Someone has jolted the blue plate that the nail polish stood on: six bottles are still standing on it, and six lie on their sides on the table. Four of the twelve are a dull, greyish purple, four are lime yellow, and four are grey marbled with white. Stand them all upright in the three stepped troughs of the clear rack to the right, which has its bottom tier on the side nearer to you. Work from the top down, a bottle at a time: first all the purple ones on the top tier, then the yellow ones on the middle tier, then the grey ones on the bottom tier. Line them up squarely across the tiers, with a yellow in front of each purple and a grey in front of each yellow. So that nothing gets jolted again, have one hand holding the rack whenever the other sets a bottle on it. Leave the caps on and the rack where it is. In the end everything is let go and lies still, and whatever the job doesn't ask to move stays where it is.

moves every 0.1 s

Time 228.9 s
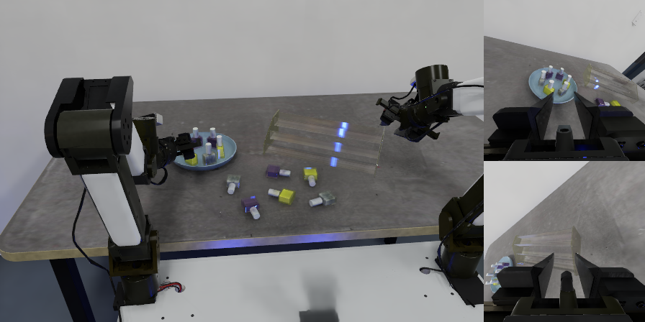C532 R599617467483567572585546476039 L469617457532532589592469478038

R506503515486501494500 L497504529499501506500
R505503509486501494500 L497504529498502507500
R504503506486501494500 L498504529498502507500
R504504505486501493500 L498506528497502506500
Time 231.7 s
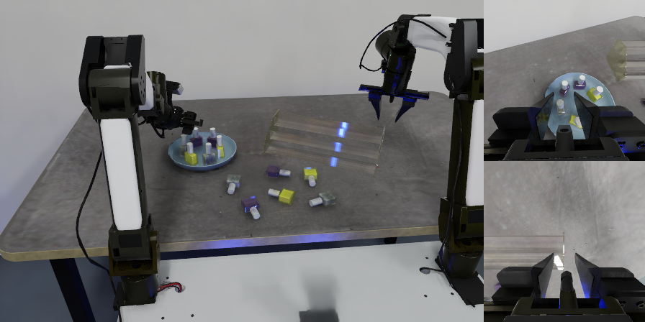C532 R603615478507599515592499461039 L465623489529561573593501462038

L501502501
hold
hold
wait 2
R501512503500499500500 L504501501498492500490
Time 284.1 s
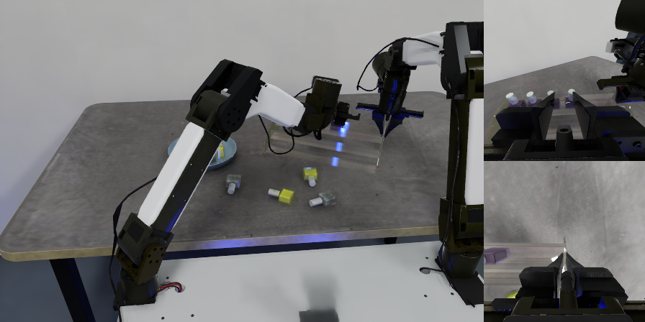C532 R604629481508598516592499462004 L564611493536530588591507460033

L471501496497504511500
L472499496498505510500
L472499496498505510500
L472500496498505510500
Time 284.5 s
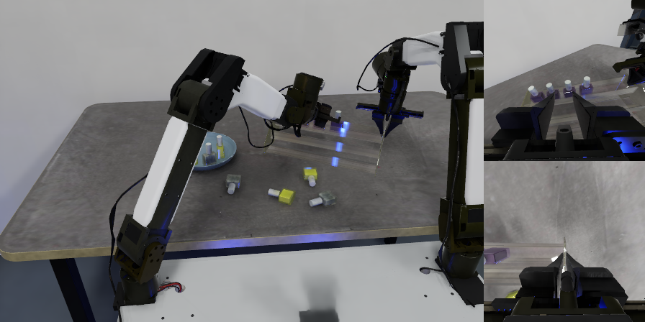C532 R604629481508598516592499462004 L552612492535539585588517456033

L473500496497505510500
L472500497497506509500
L472501496497506509500
L472502496497506509500
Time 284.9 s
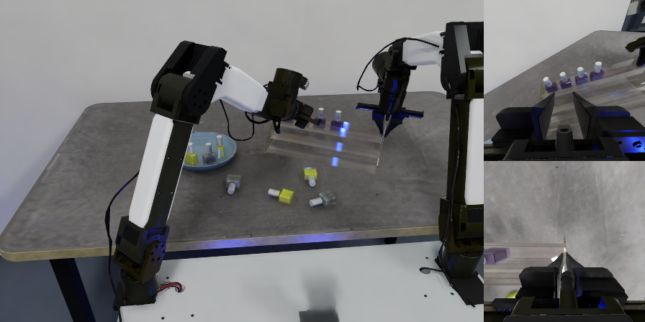C532 R604629481508598516592499462004 L540614491535547581583525450033

L473501496497506509500
L473501497496507509500
L472501497496507509500
L472502496496507508500
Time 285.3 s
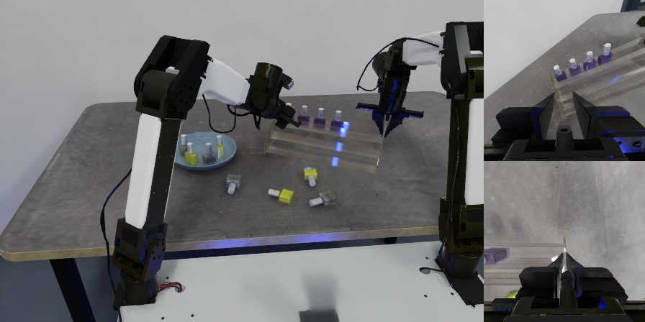C532 R604629481508598516592499462004 L529615490534556576576531442033

L473502495496507508500
L473502496496508508500
L473502496495508507500
L472503496495508507500
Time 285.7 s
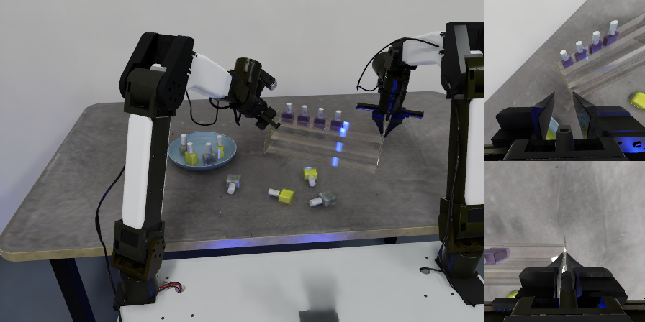C532 R604629481508598516592499462004 L517617489534564569568534435033

L473503495495509507500
L473502495495509506500
L474501496495509506500
L474499496495510505500
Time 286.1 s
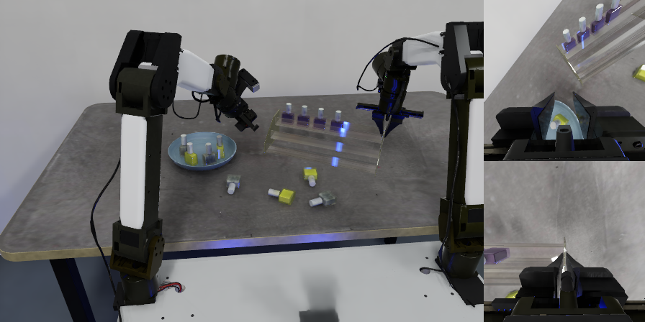C532 R604629481508598516592499462004 L507619488534571561560534427033

L474499496495510504500
L474500496494510504500
L475501496494510503500
L477502495494511503500
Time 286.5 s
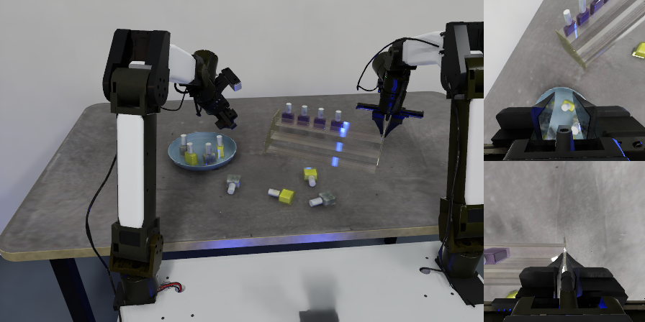C532 R604629481508598516592499462004 L494620487536578551549531418033

L479503495493511502500
L487501495493511501500
L492500495493511500500
L496499494493511499500
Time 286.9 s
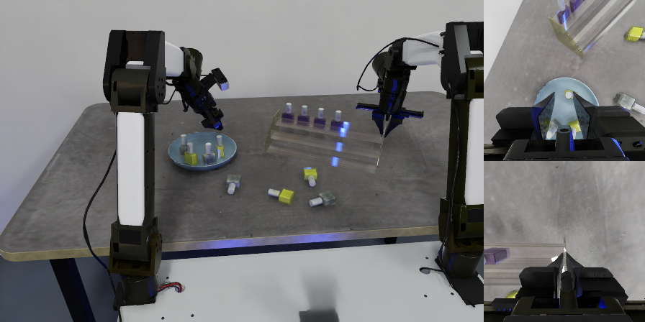C532 R604629481508598516592499462004 L488621486539583541539525412033

L495499495493510498500
L496500495493510497500
L496500494493510496500
L496499494494510495500
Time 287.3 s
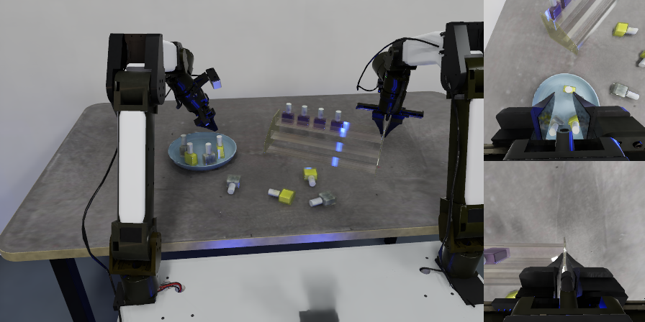C532 R604629481508598516592499462004 L484622485545585528529515405033

L496498495494510494500
L496498495494510493500
L497499494494509492500
L497499493495508490500
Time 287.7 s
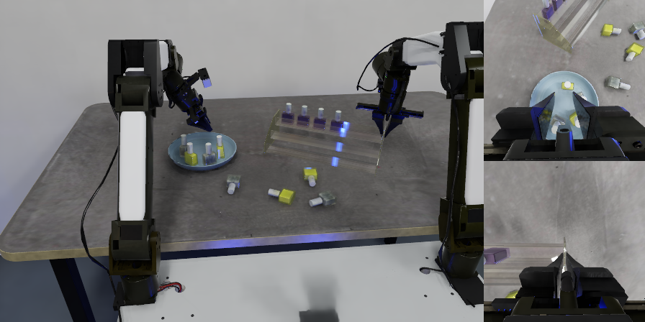C532 R604629481508598516592499462004 L481623485553583517520507402033

L498497494496508490500
L500496495498506492500
L500497495498505492500
L499497496498505490500
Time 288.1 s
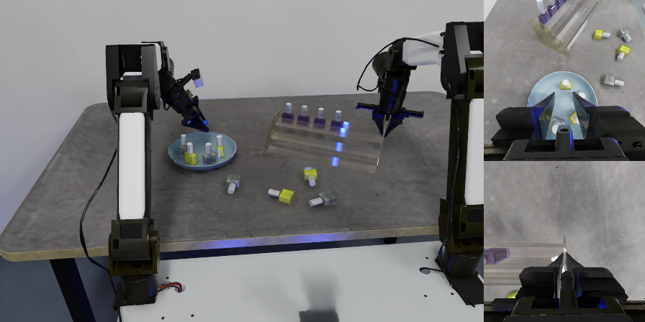C532 R604629481508598516592499462004 L479623484561578511514503401033

L499497497498503492500
L502496496499502495500
L505495497500502497500
L504495498
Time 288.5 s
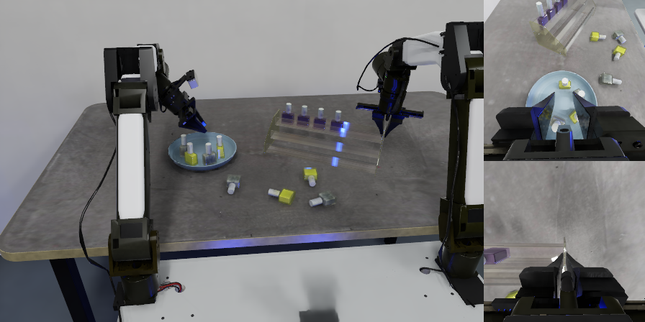C532 R604629481508598516592499462004 L478623484564576510513502401033

L504495498
L504496497
L503498498
L502498499
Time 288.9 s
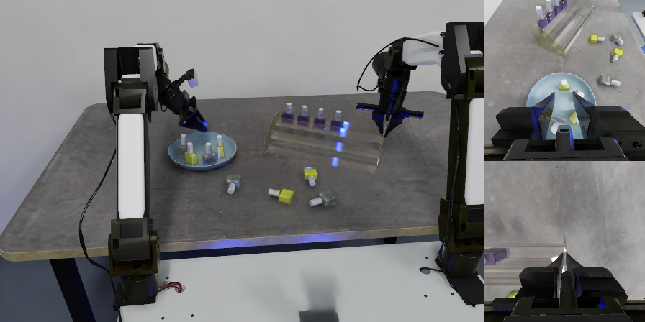C532 R604629481508598516592499462004 L479622484566575509512502401033

L502499499
hold
hold
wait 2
L506507501500500500494
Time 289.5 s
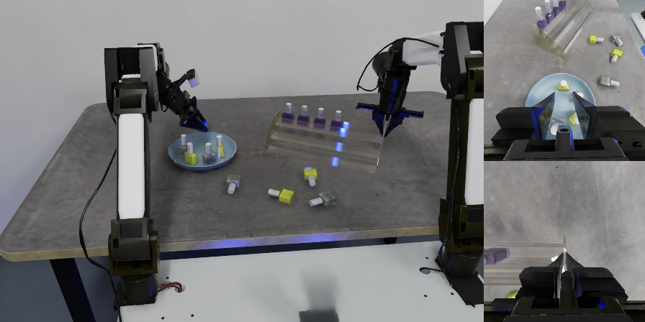C532 R604629481508598516592499462004 L479622483566575509512501401033

L513514502500500500494
L517517503
L516517504
L512515504
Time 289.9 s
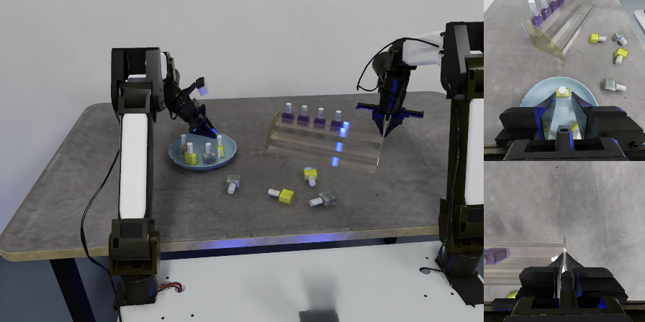C532 R604629481508598516592499462004 L485628483566574508511501401028

L509513504
L506510504
L504509503
L503508502
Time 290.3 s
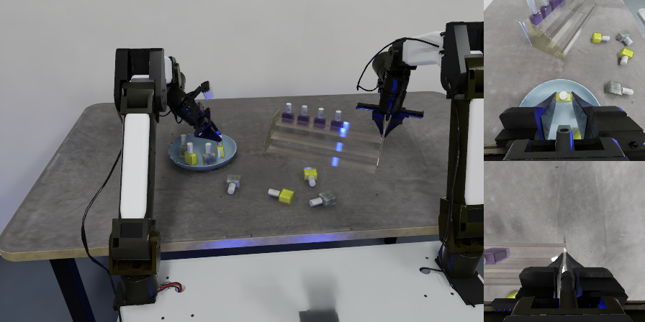C532 R604629481508598516592499462004 L488631484567574508511502401028

L502507501
L501506501500499501479
L499505501500499501479
L499503501500499501491
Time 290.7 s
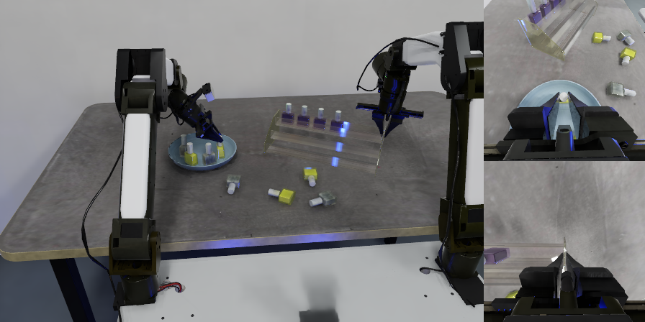C532 R604629481508598516592499462004 L489632484567574509511501401015

L499502501500499501493
L499502501500499501493
L498502501500500501493
L501491501499498502490
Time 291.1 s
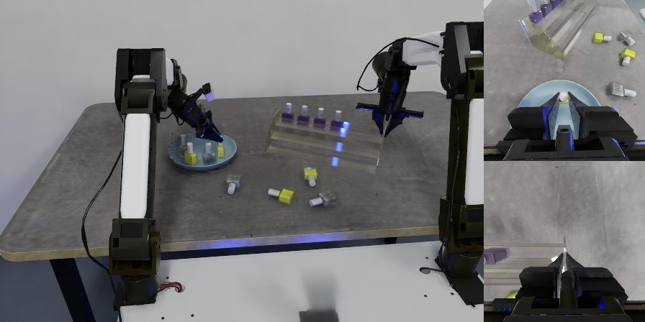C532 R604629481508598516592499462004 L489632484566574509512501401015

L504481502499497504490
L513467504498492506490
L519458506497488507490
L514472503497491505490
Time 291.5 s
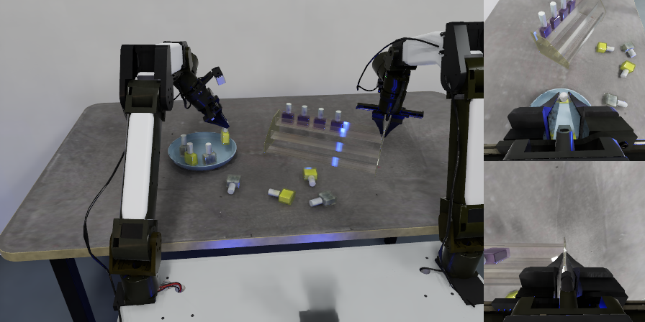C532 R604629481508598516592499462004 L494620487560579513520501402015

L504490500497496502490
L496502499497498501490
L496501501
hold
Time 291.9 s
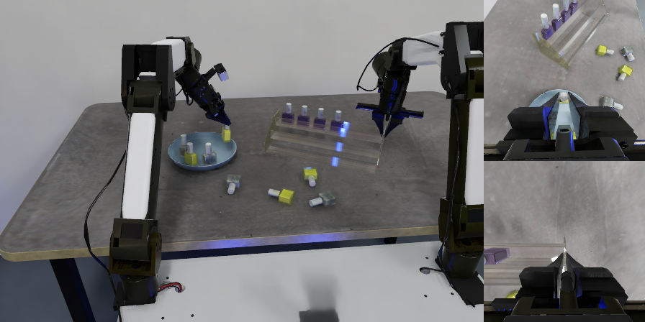C532 R604629481508598516592499462004 L494620486558580513523499403015

hold
hold
hold
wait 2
L503498501500497501490
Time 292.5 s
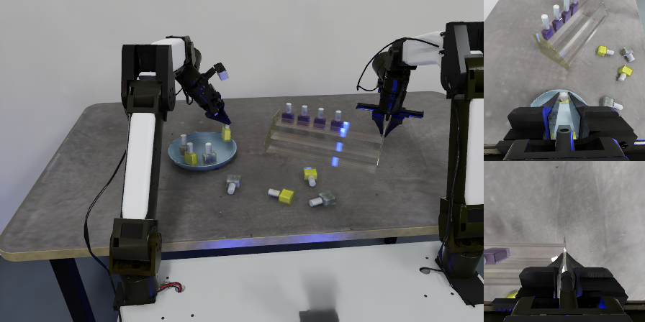C532 R604629481508598516592499462004 L494619487558580513524499403015

L507496502500495502490
L513492504500492504490
L518490506500490504490
L522488509500485505490
